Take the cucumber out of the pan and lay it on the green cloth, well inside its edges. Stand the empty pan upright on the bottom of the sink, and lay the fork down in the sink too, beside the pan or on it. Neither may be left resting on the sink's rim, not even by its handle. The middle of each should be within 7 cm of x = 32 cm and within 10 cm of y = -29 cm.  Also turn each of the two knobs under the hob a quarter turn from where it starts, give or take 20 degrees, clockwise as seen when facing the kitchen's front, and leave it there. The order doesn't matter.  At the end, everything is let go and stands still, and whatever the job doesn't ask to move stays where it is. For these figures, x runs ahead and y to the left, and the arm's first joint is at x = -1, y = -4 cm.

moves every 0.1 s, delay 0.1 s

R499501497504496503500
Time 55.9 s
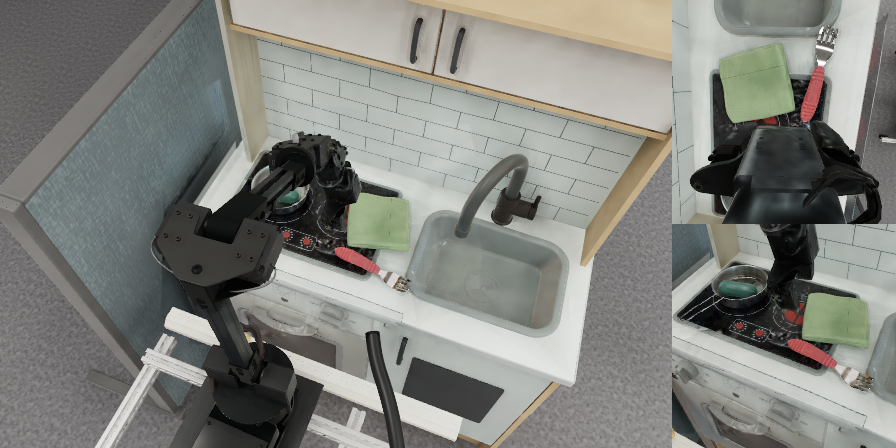C555 R504674378519598510529484595051

R498501496508491504500
R498502491514487504500
R498499488520484503500
R499498484524485497500
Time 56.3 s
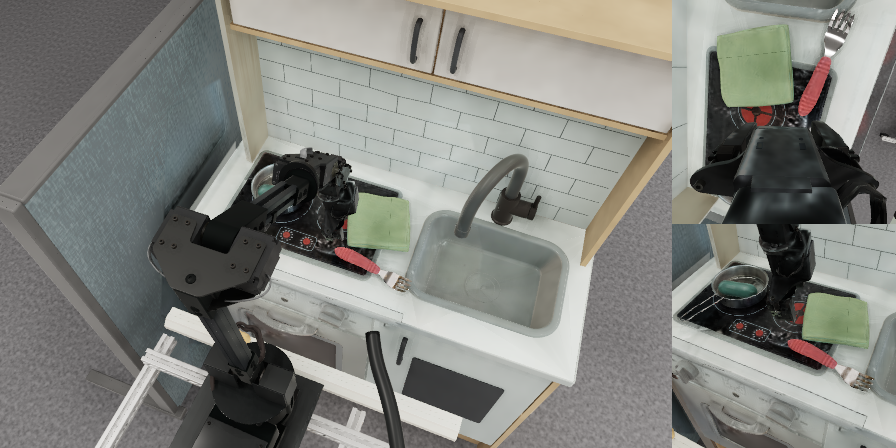C555 R501677376508597523514476596051

R501499482525486491500
R499500480521487484500
R500500480518489478500
R497501481512488474500
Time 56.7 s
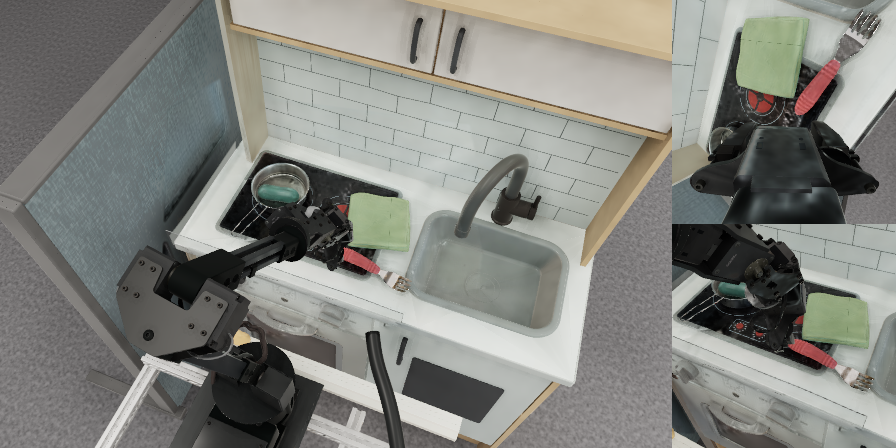C555 R499679369511584553487448585051

R498501482507490472500
R496501485502487471500
R493501487497485472500
R493501490495485474500
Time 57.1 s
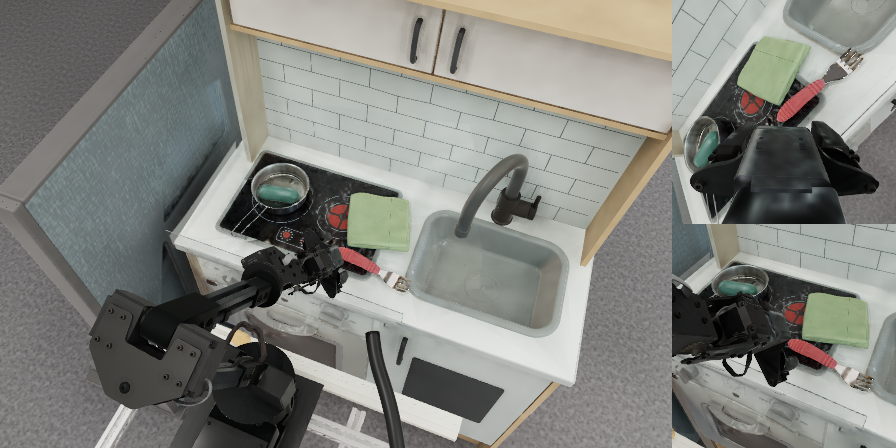C555 R499681361531573561456454577051

R494499493495492484500
R493500493492490483500
R494501491488486479500
R492503490485483478500
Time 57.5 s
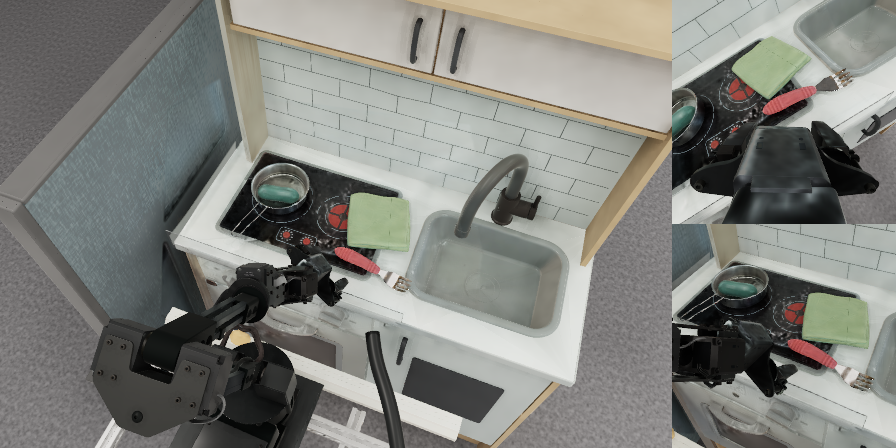C555 R498683357542570557435480573051

R492503491483483480500
R492503491481483481500
R492503492479484482500
R492505492477484484500
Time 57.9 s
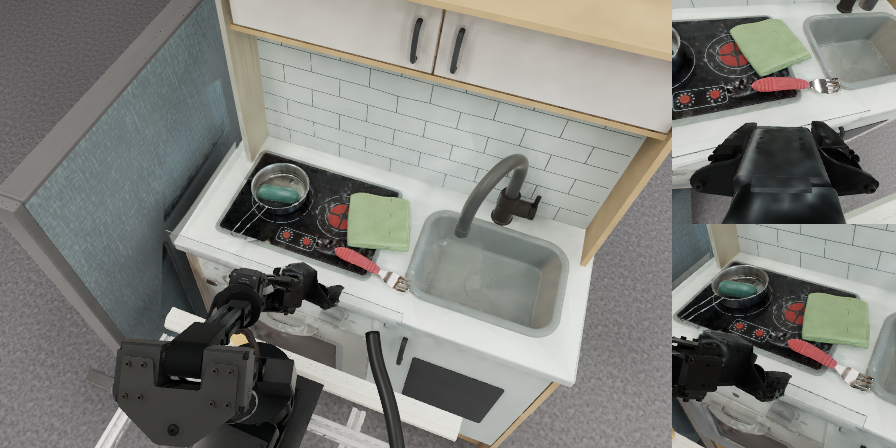C555 R496685352551572548421518558051

R492512495477486485500
R495519497478490485500
R496526498481492486500
R496527501485494487500
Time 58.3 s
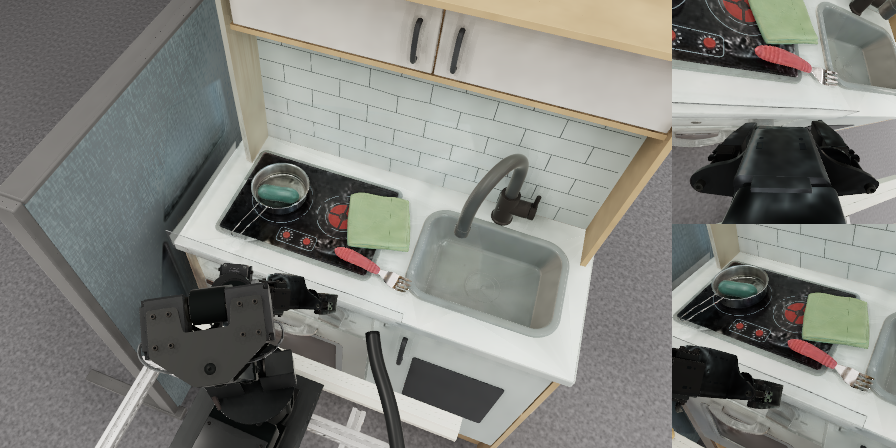C555 R494690348559573534420546540051

R497529501488496488500
R498530501490496488500
R499532501490496487500
R500534501490497487500
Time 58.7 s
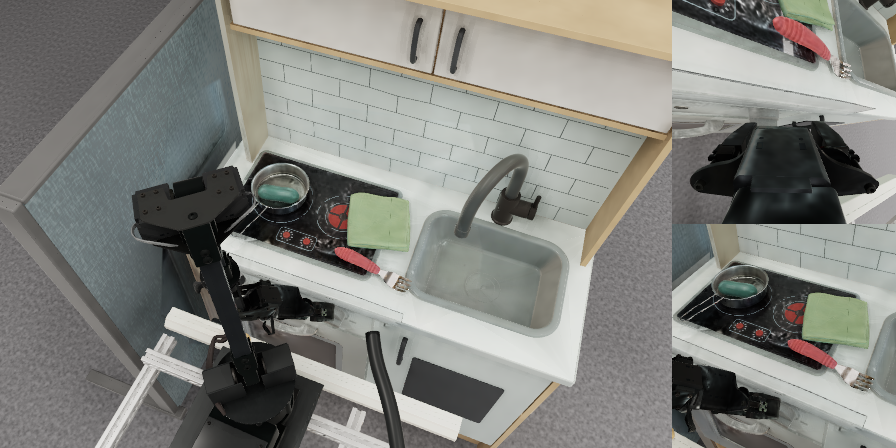C555 R494700348569567527428561533051

R506533504492497489500
R512530505494497492500
R517523504496498495500
R519518503497500498500
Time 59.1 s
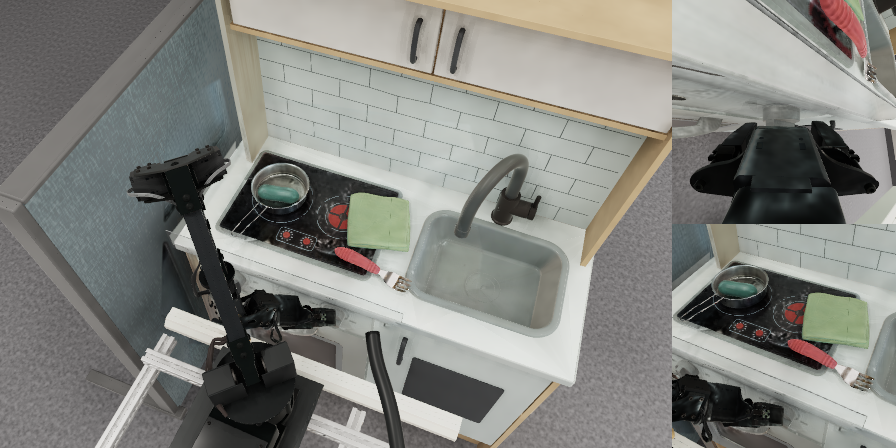C555 R496711350575561525434571526051

R513510501499502499480
R507505500500502499480
R502502501500500499488
R502501501500500499491
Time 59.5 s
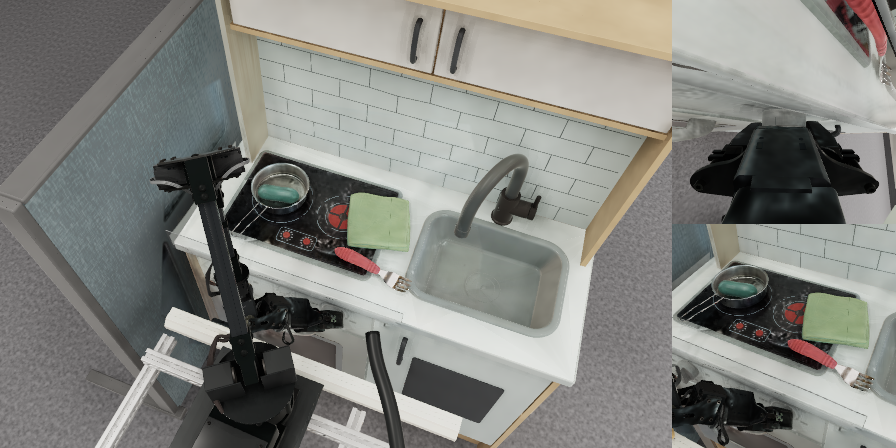C555 R499714351575561524434571523041

R502501502500500499491
R502501502500500499490
R502501502
R502501502
R502501501
R502501502
R502501502
R502501502
R502501501
R502501501
R502501502
R502501502
R502501501
R502501502
R502501501
R502502502503500504490
R501502502505500509490
R502502500507502517490
R502502501508502523490
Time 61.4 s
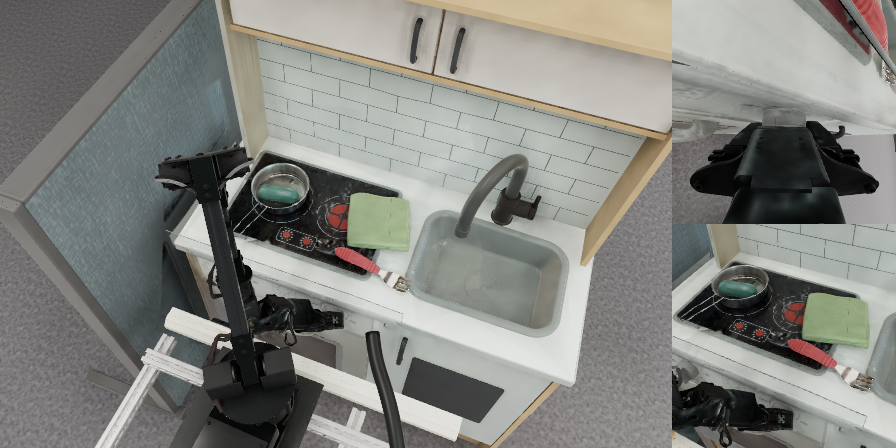C555 R499714351570565528429565526041

R502502500509503526490
R503502499509504528490
R503502498508504528490
R504502498508505526490
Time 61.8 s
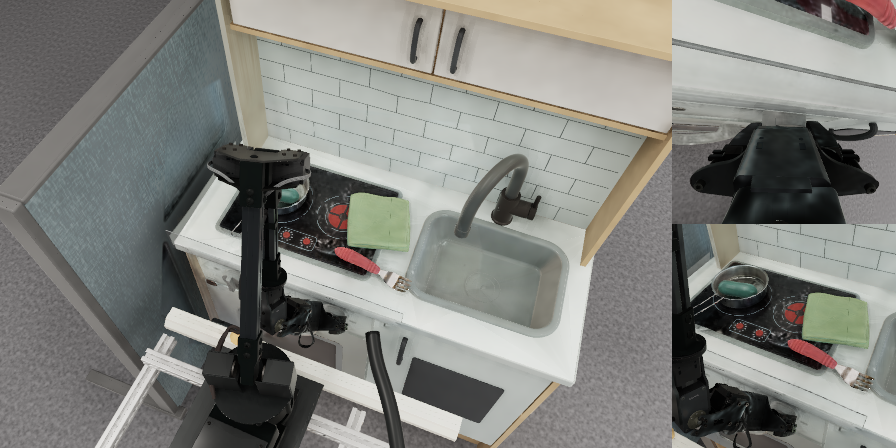C555 R499715351544581538411533532041

R504501500509504526490
R504501500510504527490
R503501500510504529490
R503501501511504531490
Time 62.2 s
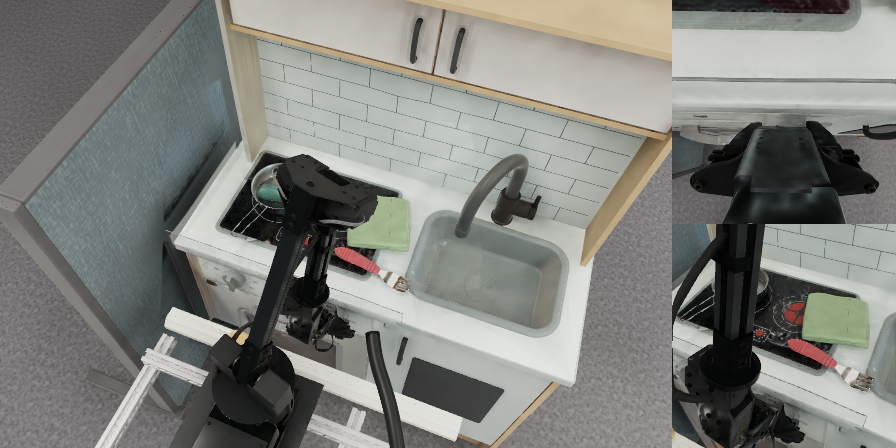C555 R498715351515586548406497535041

R502500501511503532490
R503500500512503533490
R502501500513502532490
R502501500512502530490
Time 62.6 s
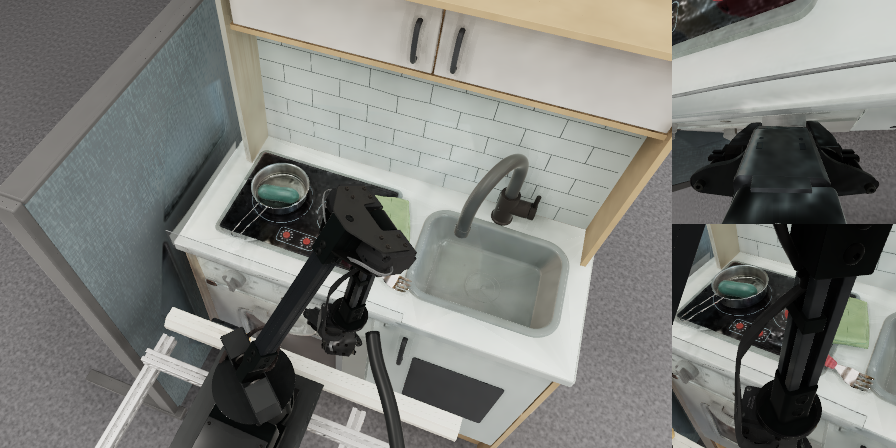C555 R497714351484579558416458534041

R503501501509502521490
R501501502507502514490
R501501502505501507490
R501501502502501503490
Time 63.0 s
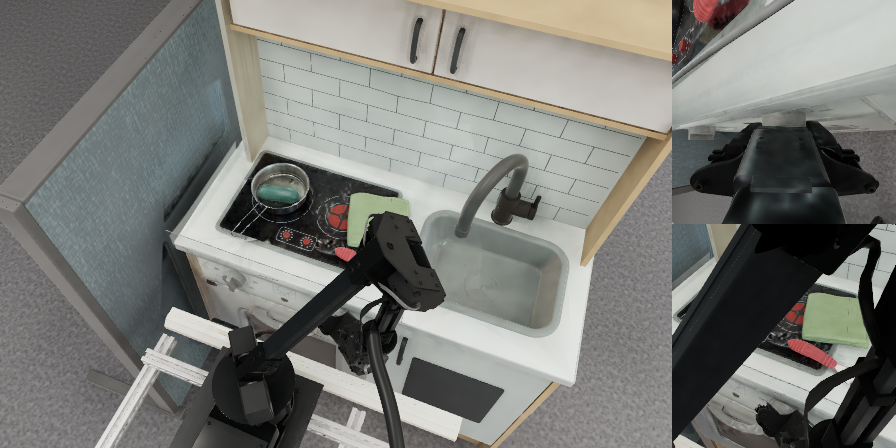C555 R497714352465566566430435528041

R501501502
R501501502
R501501502
R501501502
R501501502
hold
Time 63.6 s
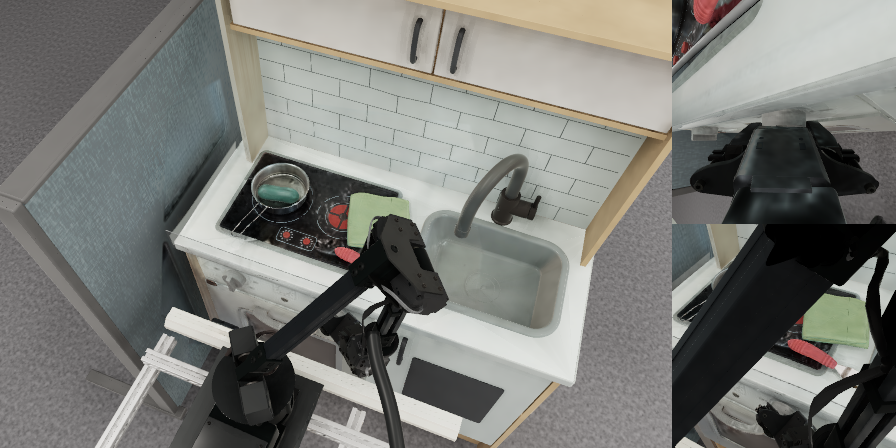C555 R497714352464565567431433528041

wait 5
R500501501501500501514
R500501501501500501511
R500501501501500500508
hold
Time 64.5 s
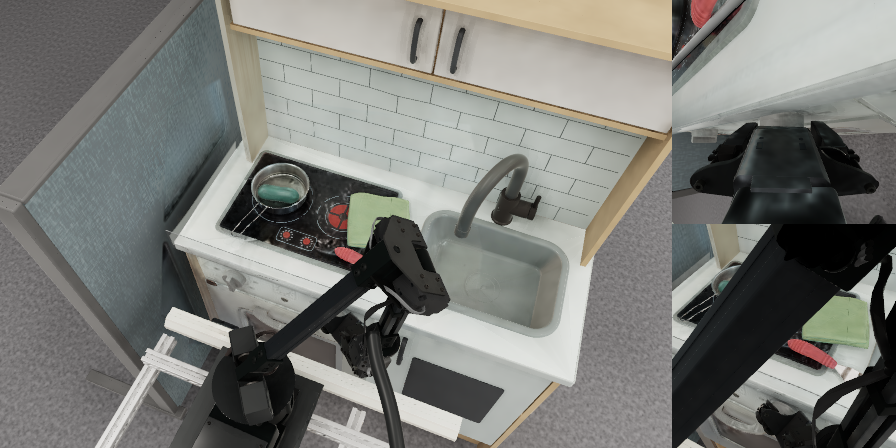C555 R498714352464564568432432528050

hold
hold
R495502493495496500500
R490504487491493499500
R487506482487490497500
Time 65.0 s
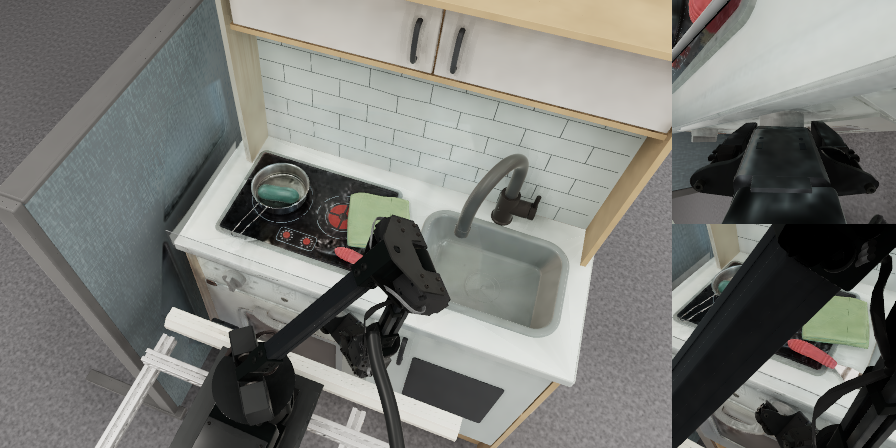C555 R497715351463566566431433528050

R486506481486489496500
R480501492487493489500
R478495505490497480500
R475492509492494479500
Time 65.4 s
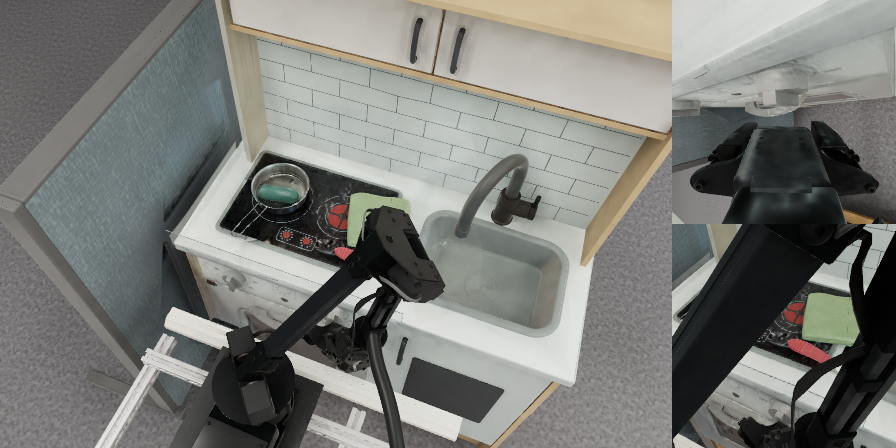C555 R491718346465579550425444536050

R475492508493492481500
R478493508494492483500
R479493509495491484500
R480493509496491485500
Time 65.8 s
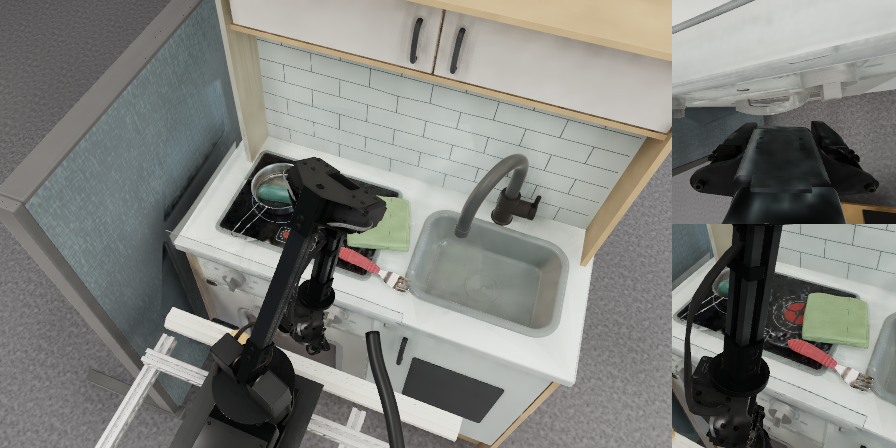C555 R484717349486591539415469543050

R480494508496491485500
R479494508496491485500
R477494509496491485500
R475493511496491484500
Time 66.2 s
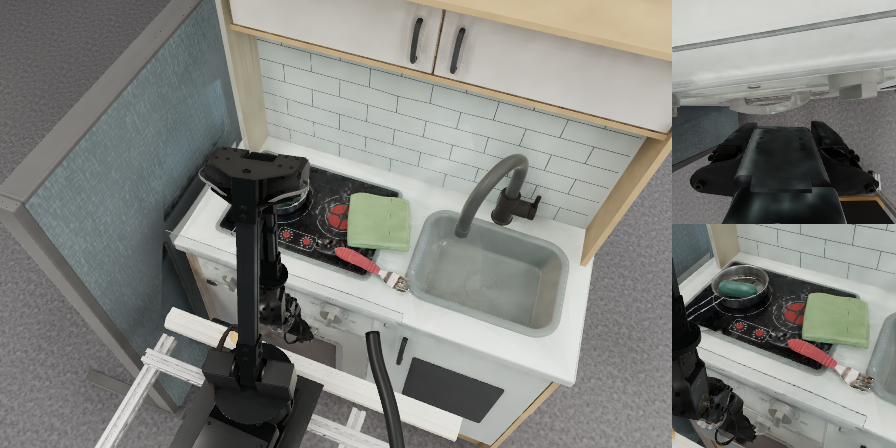C555 R480716349505596529411492544050

R472494513495491484500
R471494516497492484500
R471495513497493489500
R468496513495494487500
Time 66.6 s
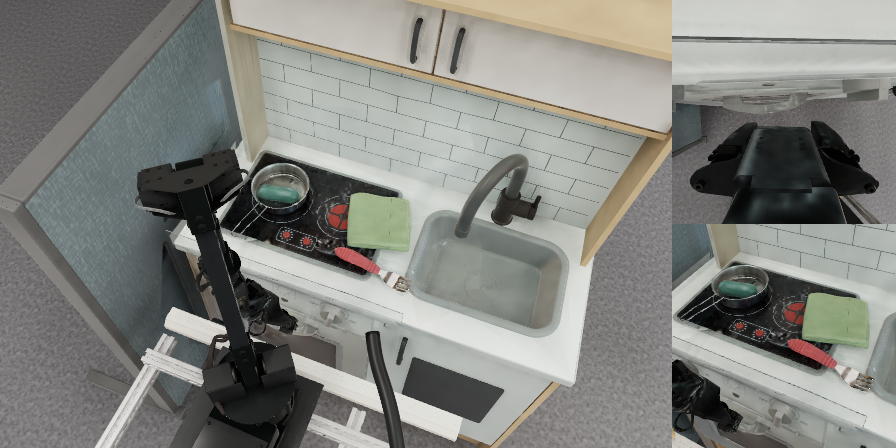C555 R476716351529593520410519540050

R473497511498495492500
R471497512496495485500
R468498512492497476500
R461500515490496475500
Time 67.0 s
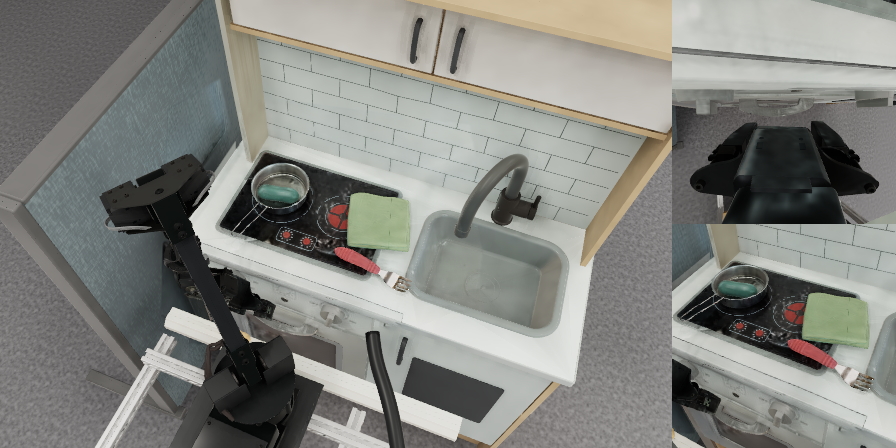C555 R466713357548586515416540537050

R462502513489495474500
R479504516496492477500
R495506519502488481500
R506504516503488485500
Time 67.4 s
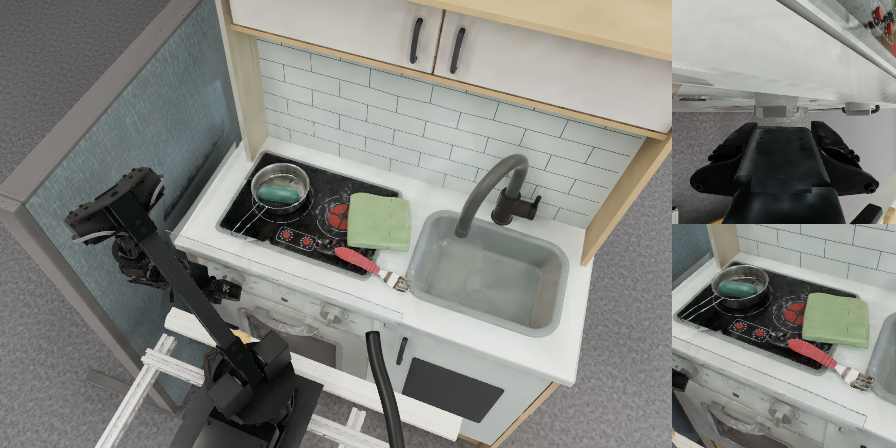C555 R456713363574567512433569527050

R506503514503491489500
R503502508502496494480
R500501504501499498480
R500500502500499499488
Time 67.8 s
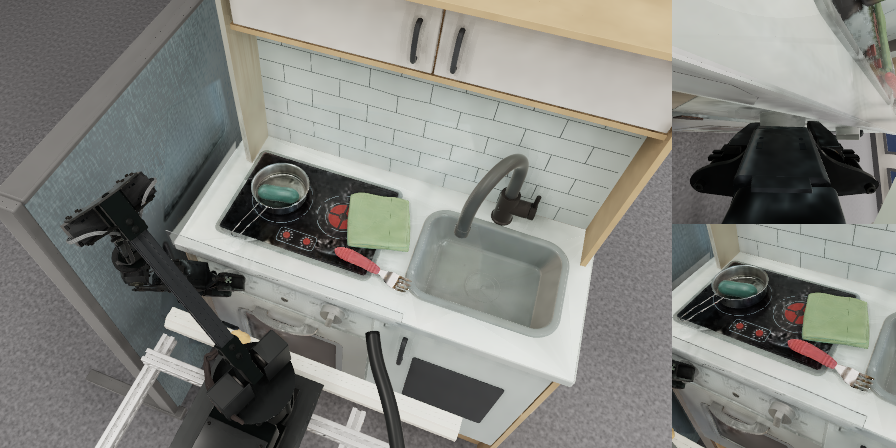C555 R458714367580556521440577523041

R501499501500499500491
R501498501501500500491
R501498502501500500491
R500499502
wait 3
R500500500502500505490
R500500501504500510490
R498500502508500519490
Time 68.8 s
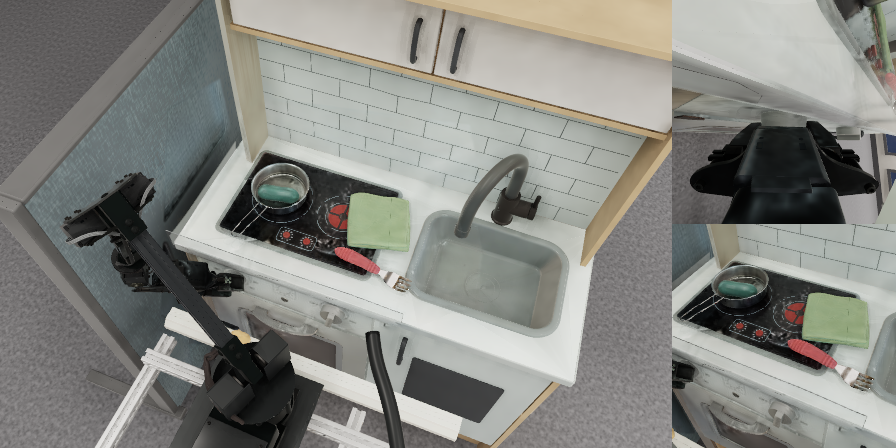C555 R458715367579557523439576524040

R498502501509500526490
R498501501509501529490
R497501502509501530490
R498500501509501531490
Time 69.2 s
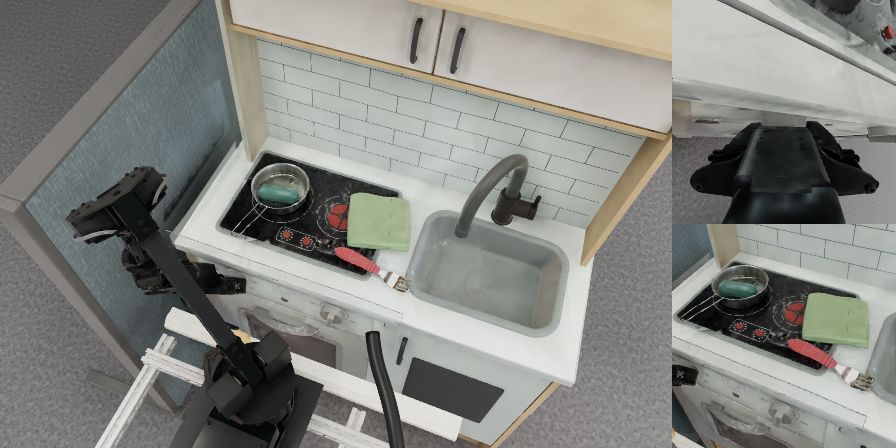C555 R457715367558574533419549531040

R499500501509501530490
R499500501508501529490
R500499500508501528490
R502499499508501527490
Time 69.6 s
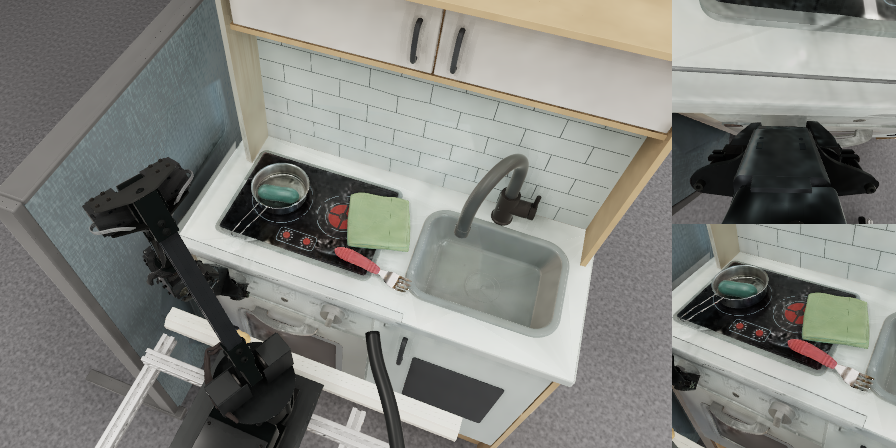C555 R456715368524585546407507536040

R503500498507501527490
R503500499508501526490
R505499501510502526490
R506499501509502524490
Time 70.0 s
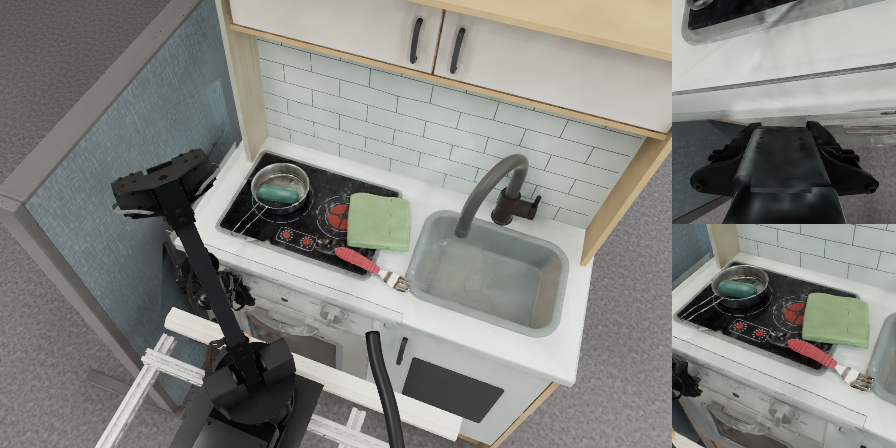C555 R455715368489582557413465534040

R507499502508503521490
R507500502506504515490
R507501502505504511490
R505500501503502506490
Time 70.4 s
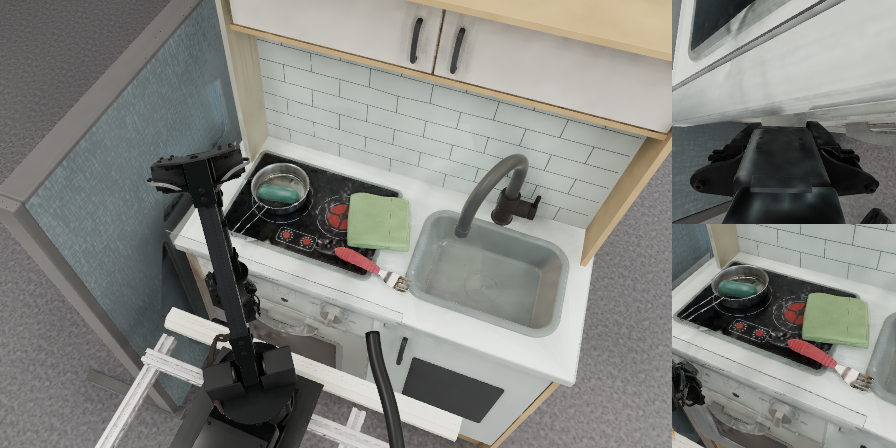C555 R454715368467569564426439529040

R506499503503502501490
R505499503
R505499503502502499490
R504498503
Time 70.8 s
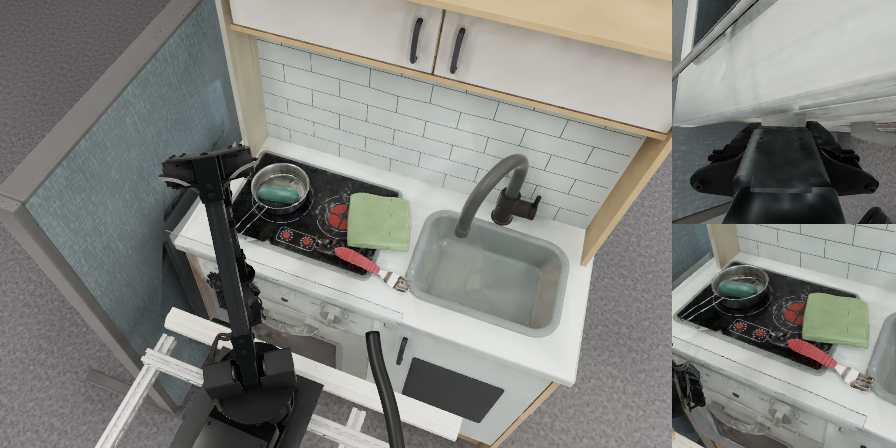C555 R454715368464566566429435527040

R504498502
R503499502
R503499502
R502499502
R502499502
R502499501
R502499501
hold
R501500501500501499514
R501500501500501500512
R500501500498501501509
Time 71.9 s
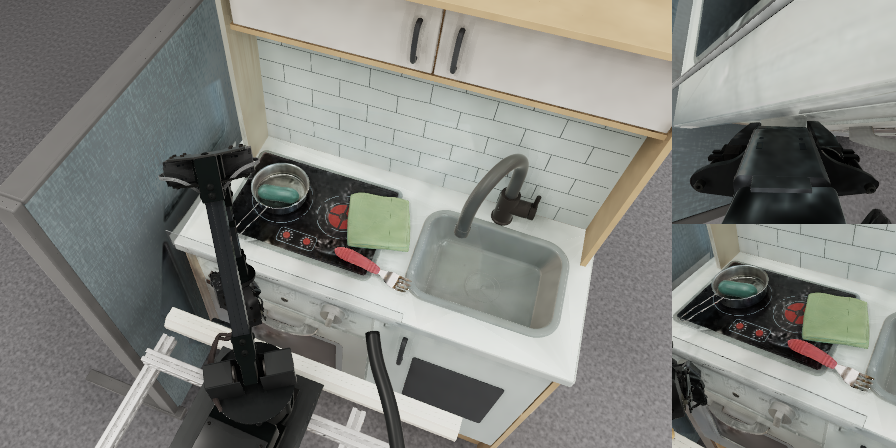C555 R455714369466565568428435526046

R496502497497499501500
R496502497
R497502497
R501492490498498500500
R505481483498498498500
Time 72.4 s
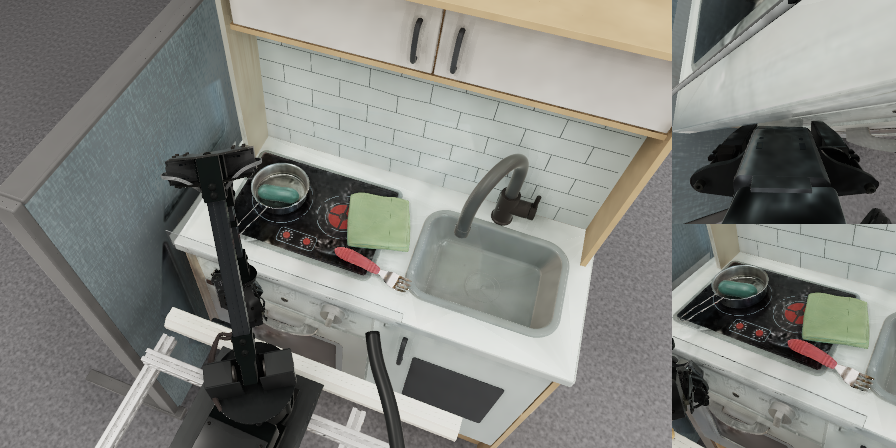C555 R456714369467566567429435528050

R504472484498497494500
R500466492500495491500
R496461499504495493500
R495459499506495494500
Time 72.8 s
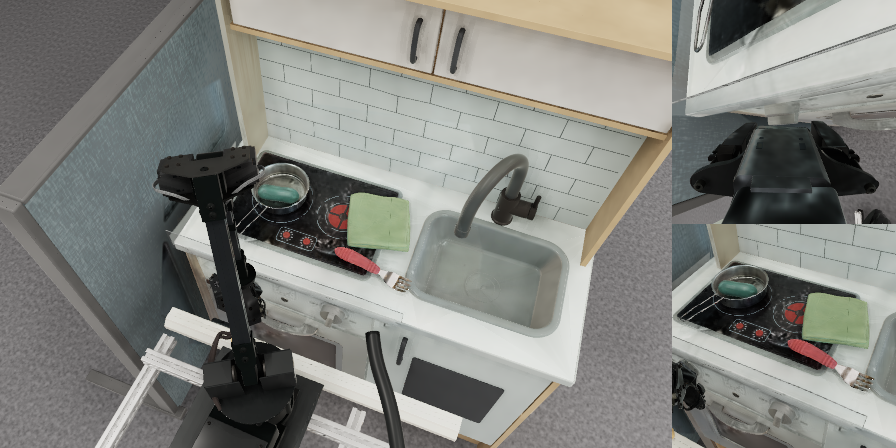C555 R458708363470573561424443531050

R495458500507497496500
R496456500508499497500
R501455509506504499489
R505455517504509500489
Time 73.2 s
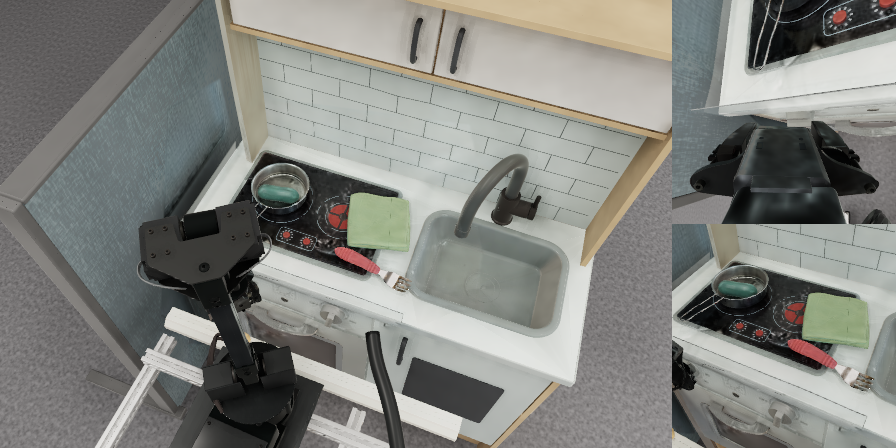C555 R458694362476575561419450529048

R511464529496516500493
R514475538488520501500
R516488537482522502500
R518495535480522502500
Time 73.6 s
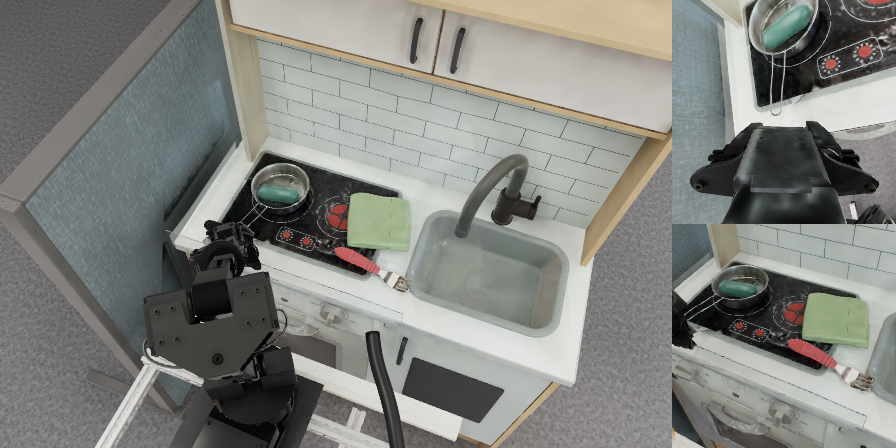C555 R462682372489582556426455551040

R517503531478523503500
R517506530479524503500
R516507528480524504500
R515508528481524505500
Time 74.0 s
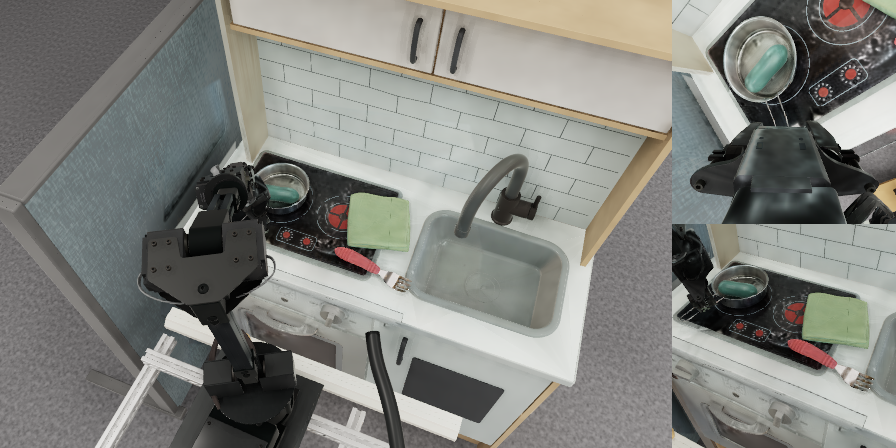C555 R468681384500594534450471581040

R514508527482526505500
R514509525483527505500
R512510522486526504500
R512509520488526503500
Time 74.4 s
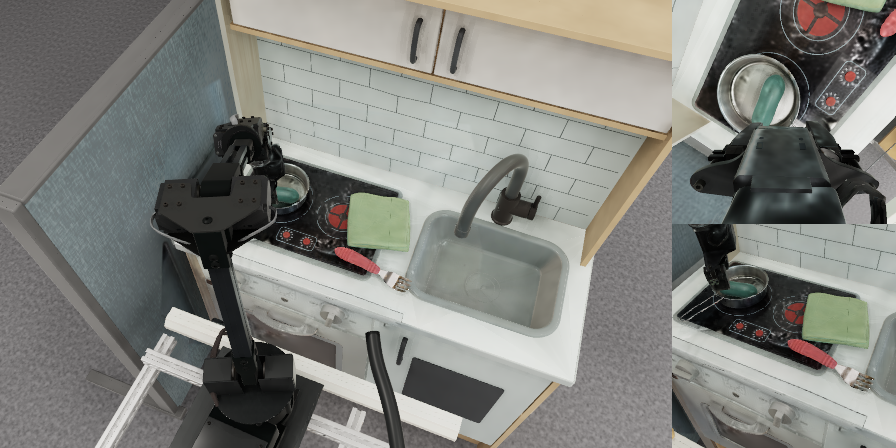C555 R473681395501599512484488598040

R508509515490520503500
R505508512492516502500
R503507505495509501500
R500506502497502501500
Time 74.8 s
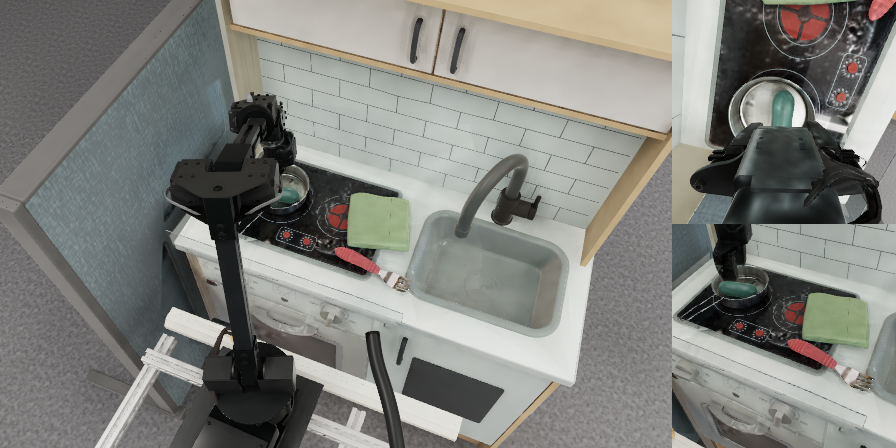C555 R476682400500600501511499599040

R499504500
R499504499
R499504499
R499504499
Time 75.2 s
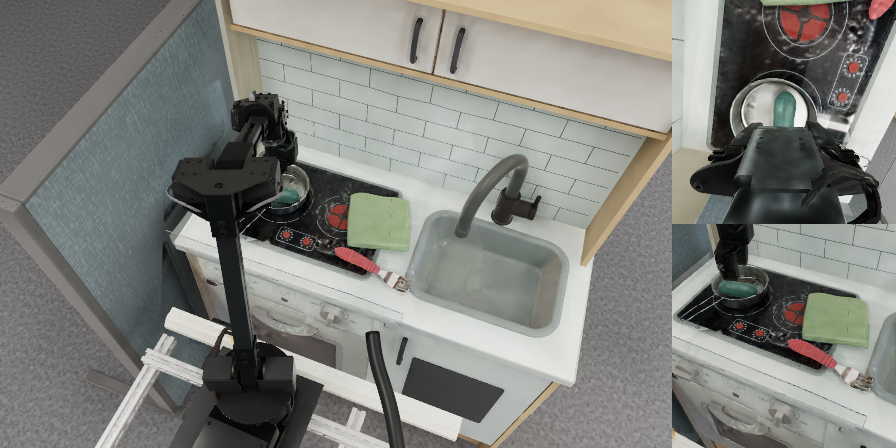C555 R477683400500600500513500599040

R499504499
R499502500
hold
hold
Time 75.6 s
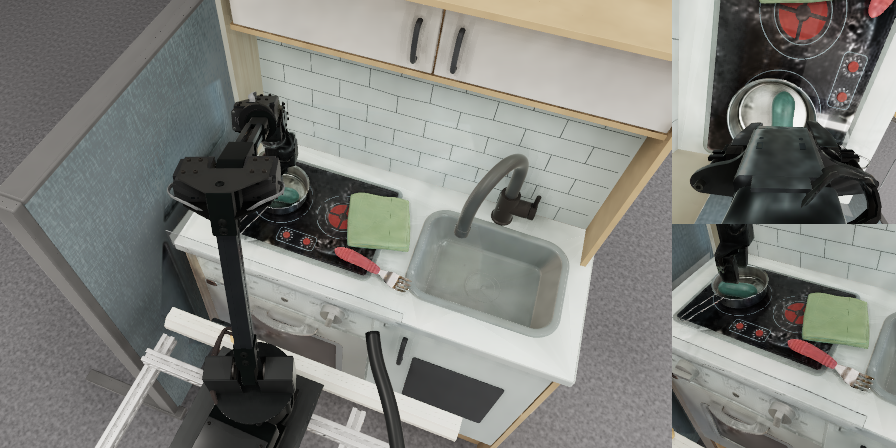C555 R477684400500600499513501599040

hold
R500508500
R500516500
R500521500
R500522500
R500523498
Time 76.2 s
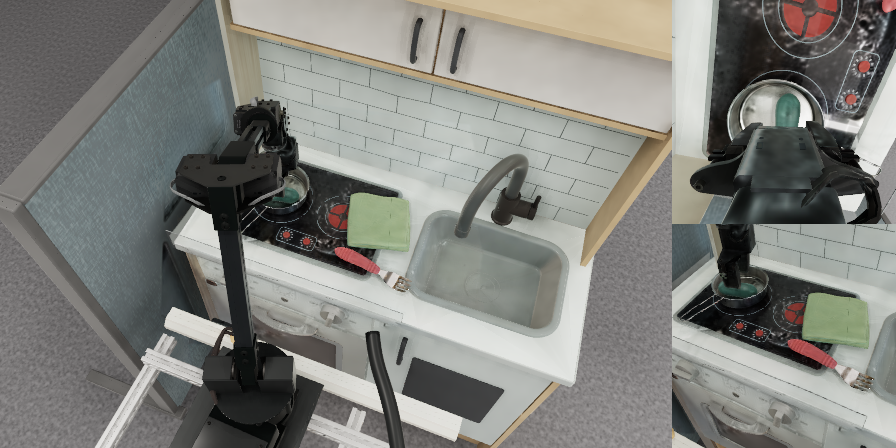C555 R477688401499600500513500599040

R499522498
R499514499500500500473
R500506499500500500473
R500502499501500500484
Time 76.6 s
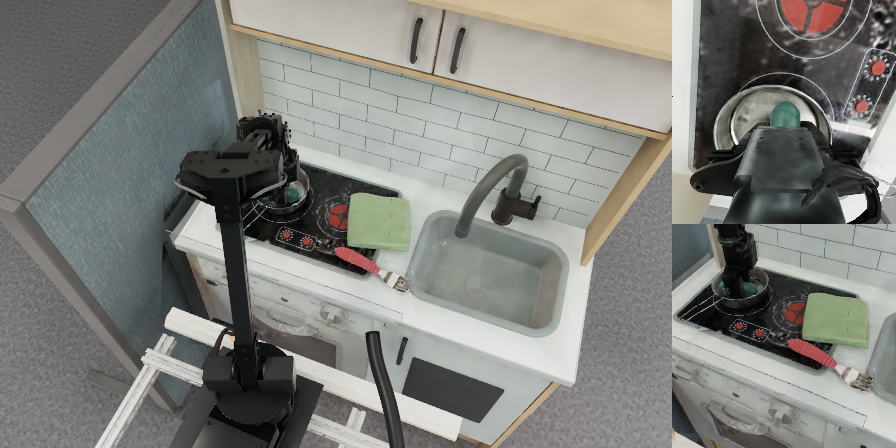C555 R477694401499600499514501599026

R500502500501500500489
R499502500501500500489
R499502500501500500490
hold
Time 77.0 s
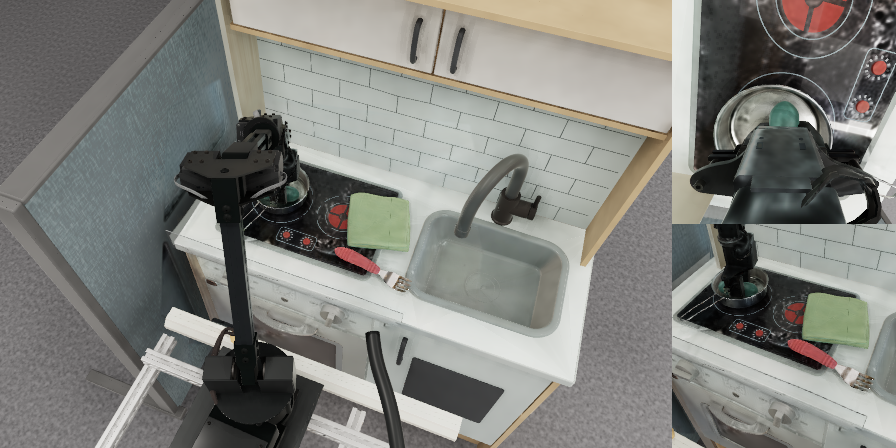C555 R477694401499600500514500599023

hold
hold
hold
R500489500
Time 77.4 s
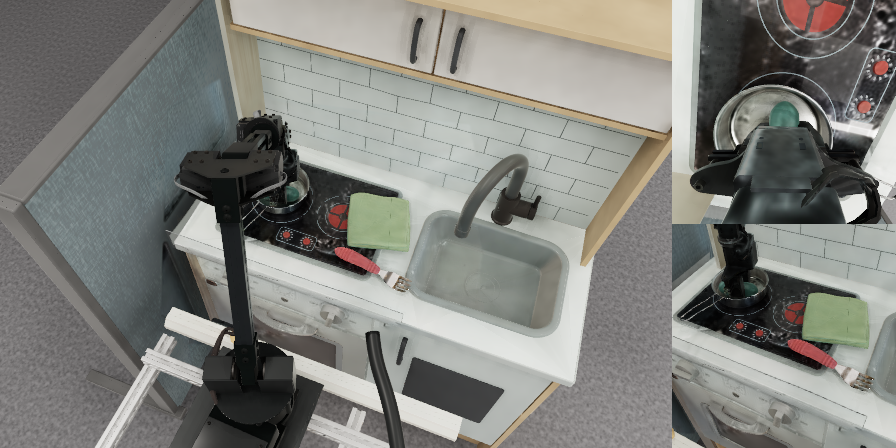C555 R477694401499600500514500599023

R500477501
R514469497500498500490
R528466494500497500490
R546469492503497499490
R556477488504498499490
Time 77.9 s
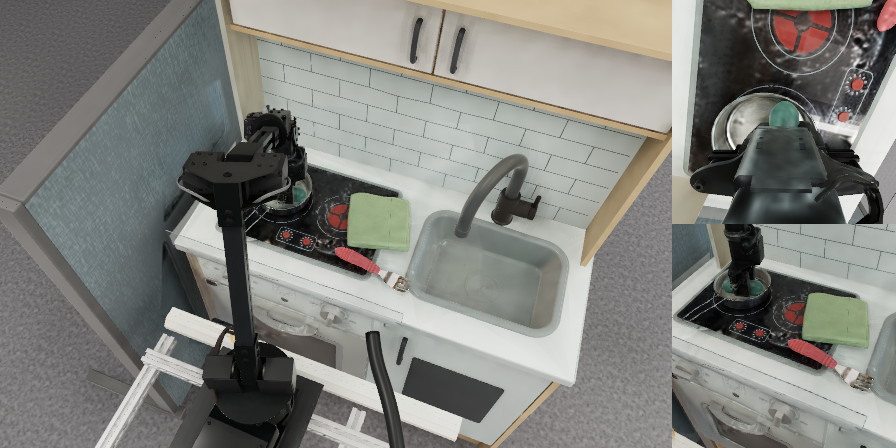C555 R482690398499600495509505600023

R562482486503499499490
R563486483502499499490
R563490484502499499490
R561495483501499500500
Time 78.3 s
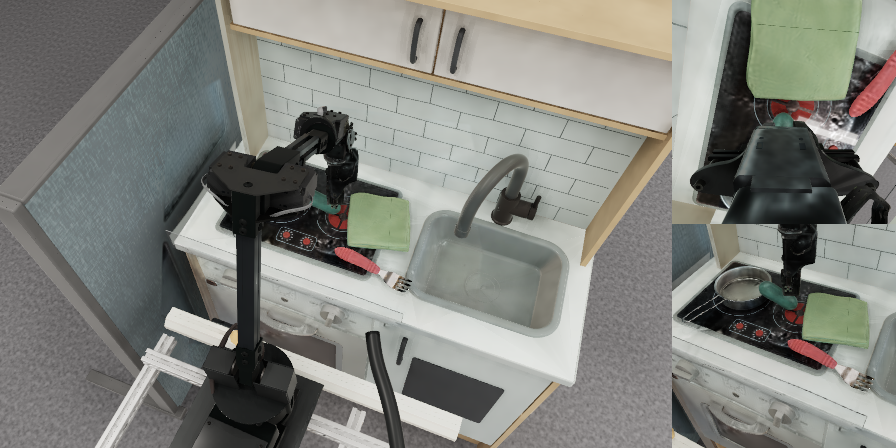C555 R503687394498600498502502600015

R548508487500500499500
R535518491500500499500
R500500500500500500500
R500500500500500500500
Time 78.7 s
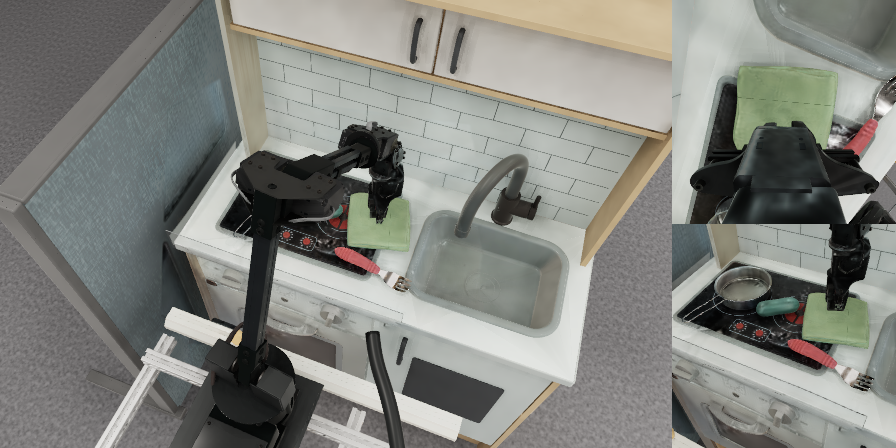C555 R518689389498600500501500600013

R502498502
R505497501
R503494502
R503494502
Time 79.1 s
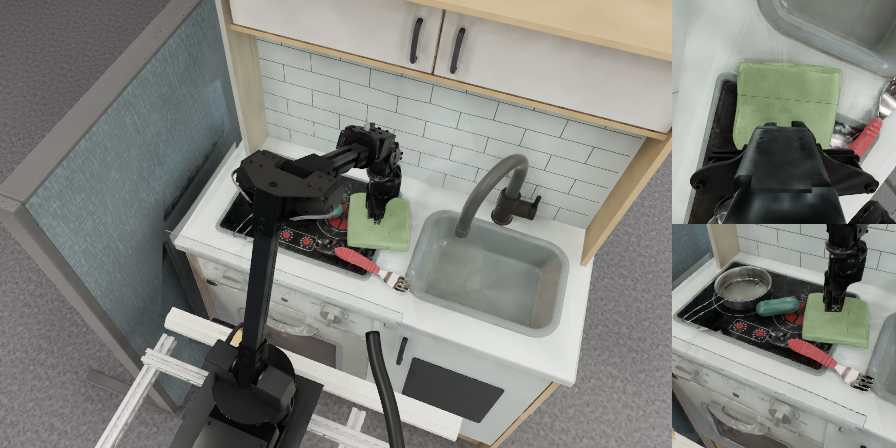C555 R517690389498600499500501600013

R493489503501494499524
R483485505501490498524
R467484506501485499514
R455483509501480499500
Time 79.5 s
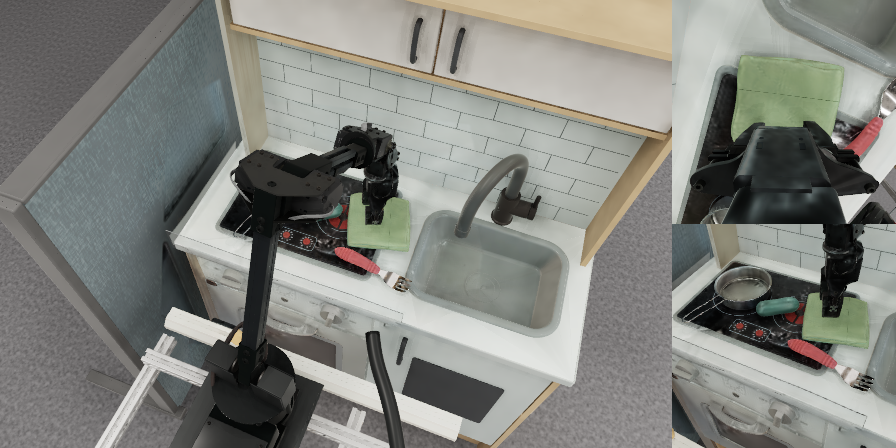C555 R514690390498600498494501600036

R458484508502482498500
R465488507501485499500
R481490504501491499500
R492492502501496499500
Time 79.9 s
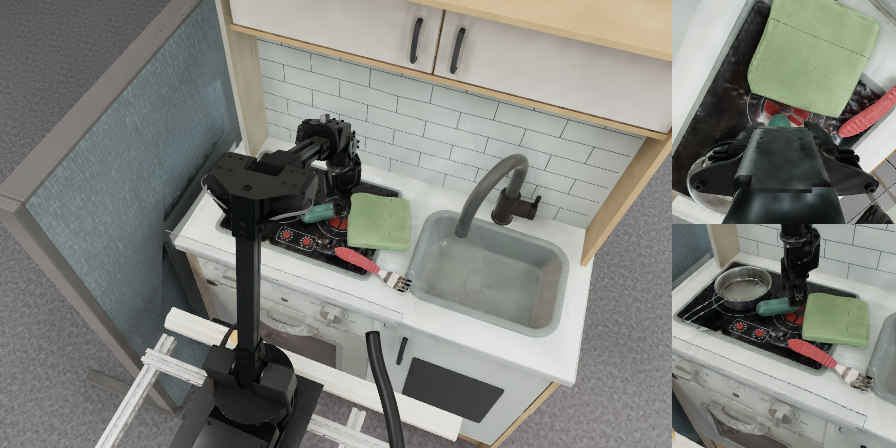C555 R500688392498600499475501597036

R498492500
R500492500
R500492500
R500492501
